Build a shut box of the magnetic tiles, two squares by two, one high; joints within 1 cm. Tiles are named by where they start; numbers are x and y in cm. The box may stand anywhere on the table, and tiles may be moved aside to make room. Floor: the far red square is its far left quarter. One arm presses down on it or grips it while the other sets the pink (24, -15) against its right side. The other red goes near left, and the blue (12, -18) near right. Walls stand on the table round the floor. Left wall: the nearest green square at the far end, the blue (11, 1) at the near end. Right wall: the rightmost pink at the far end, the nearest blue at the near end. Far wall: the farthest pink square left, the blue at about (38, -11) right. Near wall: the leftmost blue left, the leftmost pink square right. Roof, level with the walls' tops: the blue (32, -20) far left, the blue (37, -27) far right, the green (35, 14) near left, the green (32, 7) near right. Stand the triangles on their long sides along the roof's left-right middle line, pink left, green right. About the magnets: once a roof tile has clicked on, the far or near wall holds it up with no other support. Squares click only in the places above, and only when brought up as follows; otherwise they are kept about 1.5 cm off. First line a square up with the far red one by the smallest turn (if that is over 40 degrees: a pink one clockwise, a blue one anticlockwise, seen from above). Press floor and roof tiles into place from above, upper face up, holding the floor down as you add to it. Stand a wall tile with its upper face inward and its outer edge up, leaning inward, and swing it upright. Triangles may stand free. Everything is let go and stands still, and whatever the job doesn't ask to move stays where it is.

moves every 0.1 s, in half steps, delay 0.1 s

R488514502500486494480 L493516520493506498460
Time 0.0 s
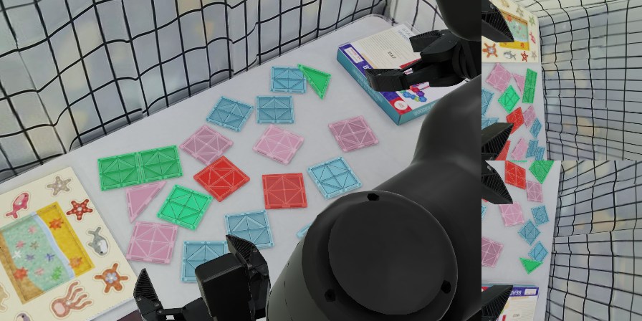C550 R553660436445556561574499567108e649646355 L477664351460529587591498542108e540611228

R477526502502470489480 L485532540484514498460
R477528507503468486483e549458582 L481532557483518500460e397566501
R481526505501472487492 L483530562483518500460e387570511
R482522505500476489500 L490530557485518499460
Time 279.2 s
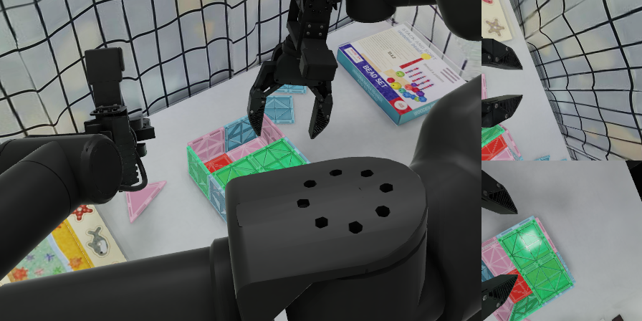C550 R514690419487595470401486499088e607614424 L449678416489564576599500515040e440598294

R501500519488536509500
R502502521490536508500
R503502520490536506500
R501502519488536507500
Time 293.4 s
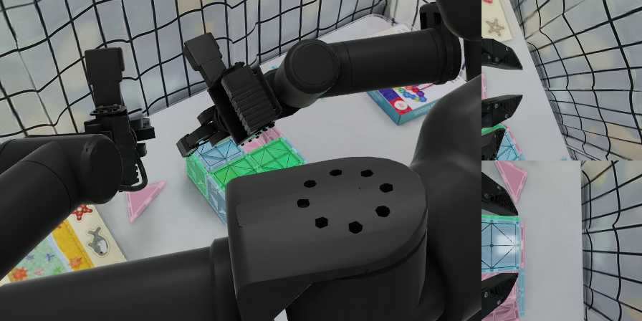C550 R483699427471585545584500554084e583631408 L449678416489564576599500515040e440598294

R497498497
hold
R498486501
R498472501
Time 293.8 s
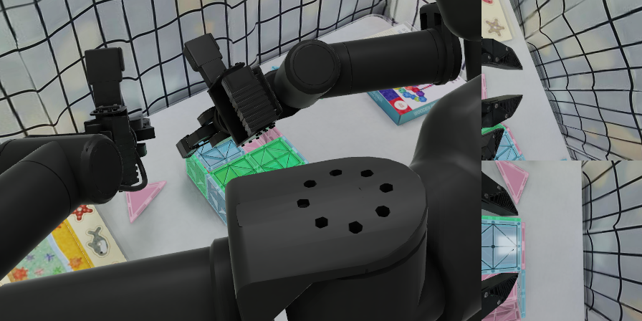C550 R483699426471585544584500554084e583631408 L449678416489564576599500515040e440598294

R513472478500500500460
R526478456501500502460
R523492455501500502460
R527496453500500500466
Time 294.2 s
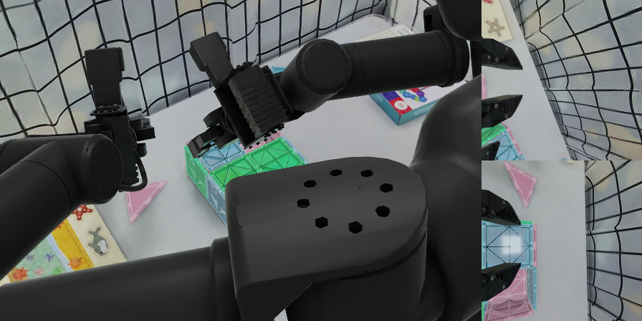C550 R486695420471585544584500554051e586633408 L449678416489564576599500515040e440598294

R535492446500500500479e523508500
R538492436500498500488e525510499
R522494462
R522498462
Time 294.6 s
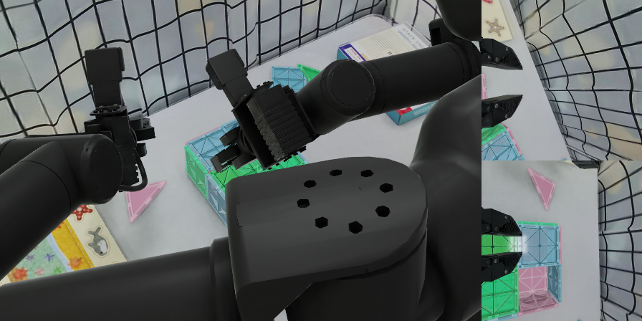C550 R493694410472585544584500554025e591635407 L449678416489564576599500515040e440598294

R531498454
R527502453
R516510470
R512516482
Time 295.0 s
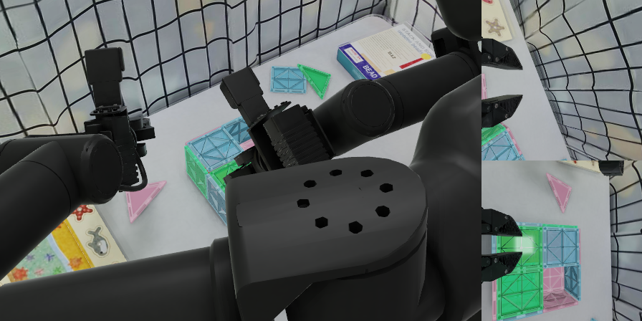C550 R498694401472586543584500554025e593636407 L449678416489564576599500515040e440598294

R512516482
R512512482e501498504
R512512482e500494506
R514512482
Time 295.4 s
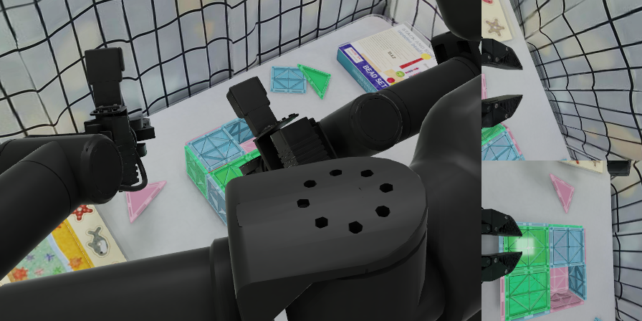C550 R499696399471584545584501554025e593636407 L449678416489564576599500515040e440598294

R516514481
R518514480
R517512483
R518508485
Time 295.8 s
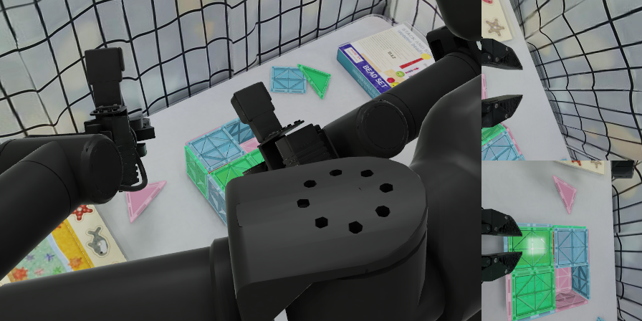C550 R500696397470584545584502554025e592634409 L449678416489564576599500515040e440598294

R506490500
R496470517
R473472547
R457480566
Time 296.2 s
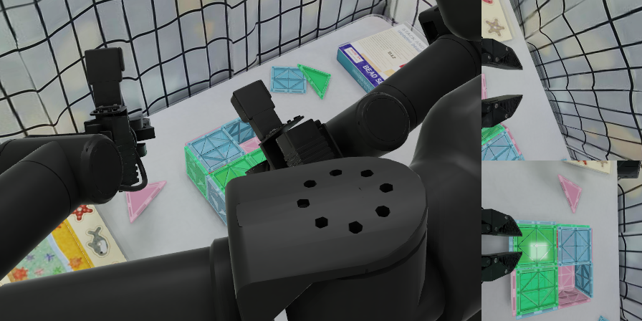C550 R501694397472586543584500555025e589628413 L449678416489564576599500515040e440598294

R458490570
R462490562
R466492552e480468514
R472492543e482468513
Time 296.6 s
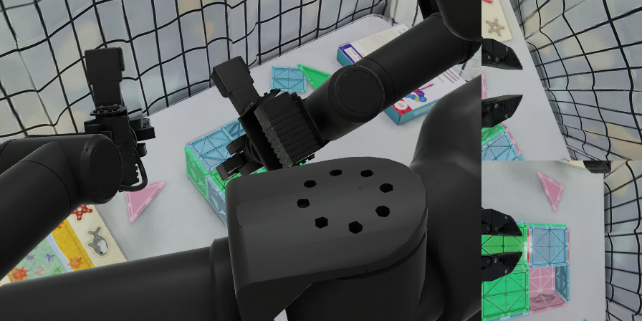C550 R494694408472586543584500555025e586623416 L449678416489564576599500515040e440598294

R476490537
R484492525
R486494520
R486494518
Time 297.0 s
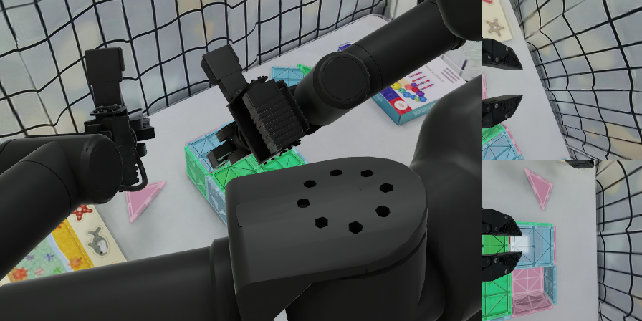C550 R490694413472586544584500555025e584619417 L449678416489564576599500515040e440598294

R486492520
R488492518e488478509
R488492518e488476509
R486492520
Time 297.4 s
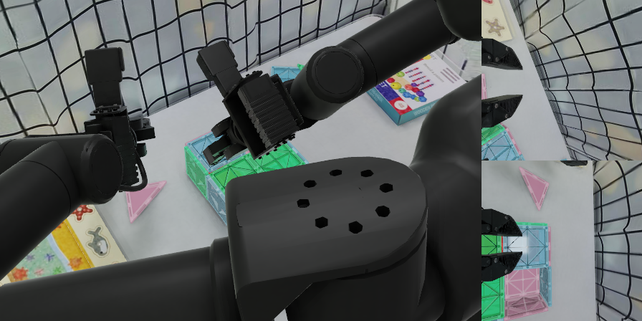C550 R489694415472586543584500554025e583618418 L449678416489564576599500515040e440598294

R489494517
R495494508
R496494506
R497494503
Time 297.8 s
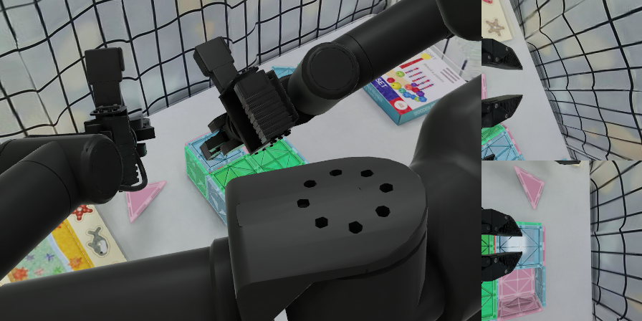C550 R488694417472585544584500554025e581616418 L449678416489564576599500515040e440598294

R497494503
R497494503
R497496503
R498496501
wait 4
R500506500
R499512498
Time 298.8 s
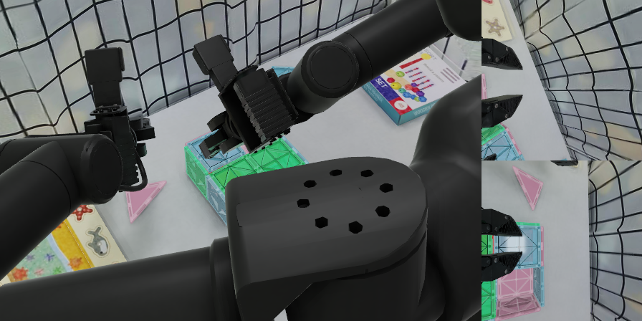C550 R487693418471585544584500555025e581616419 L449678416489564576599500515040e440598294

R501514497
R502514499
R499510503
R500510504
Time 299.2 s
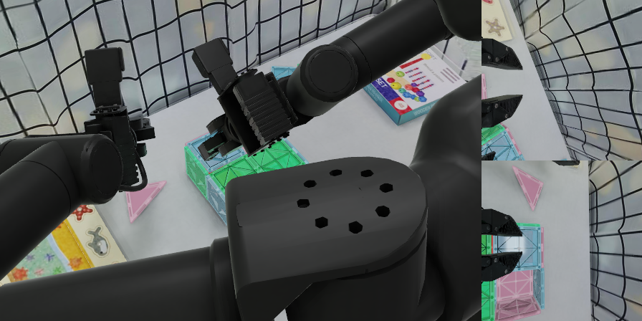C550 R487694418471585544584500555025e581616418 L449678416489564576599500515040e440598294

R500510504
R500512504e494490502
R500500500
R500500500500500500500
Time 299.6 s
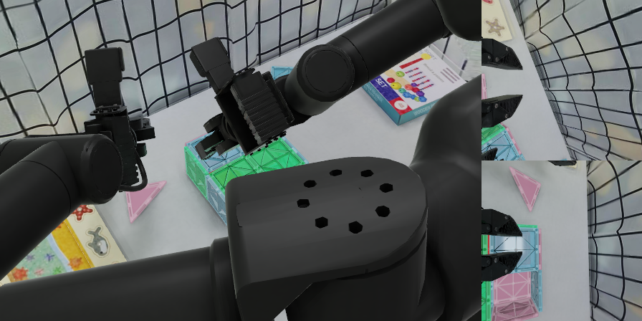C550 R485694418471585544584501554024e580615418 L449678416489564576599500515040e440598294

hold
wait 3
R501504502
R501506502
R499508503
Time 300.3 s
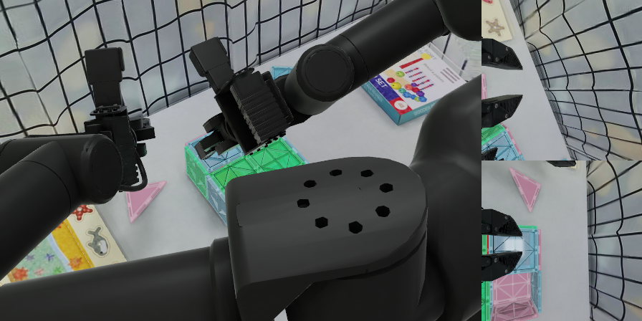C550 R485694418470585544584501555024e580615418 L449678416489564576599500515040e440598294

R499508503
R498508501
R497508499
R499506496
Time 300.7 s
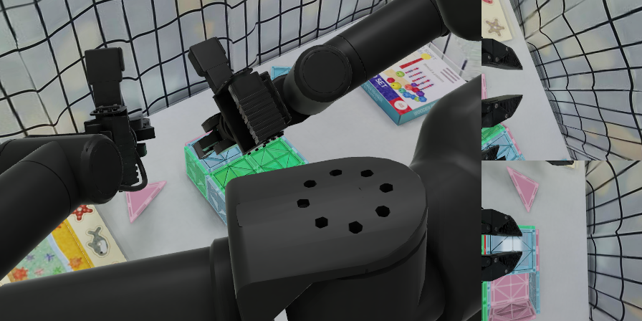C550 R484695419470584544584501554024e579615418 L449678416489564576599500515040e440598294

R500506494
R504504494
R509504495
R511504500e502490506
